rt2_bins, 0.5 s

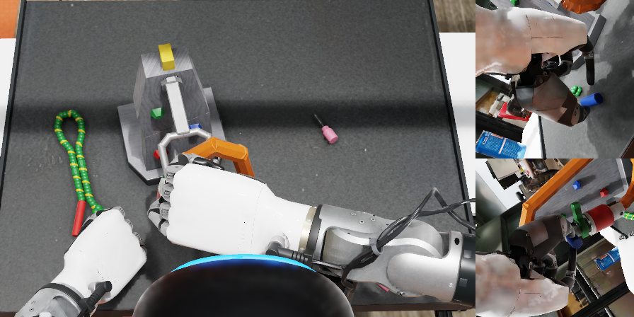R 265 52 199, 59 37 -71, -19 93 32, 14, tips 5 87 180, -5 118 177, -14 82 116, -32 84 115, -51 89 116. L 249 161 24, 33 25 -91, -61 79 0, 33, tips -3 -73 184, -12 -124 179, -21 -81 116, -38 -83 114, -56 -87 113. Camera 2 17 861, 42 -3 -91, -1 -100 3

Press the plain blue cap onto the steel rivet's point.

0 128 128 128 128 128 128 255 128 128 128 128 128 128 128 128 128 128 128 128 128 128 128 131 130 118 129 128 126 175 128 128 128 128 128 128 128 128 128 128 128 128 128 128 128
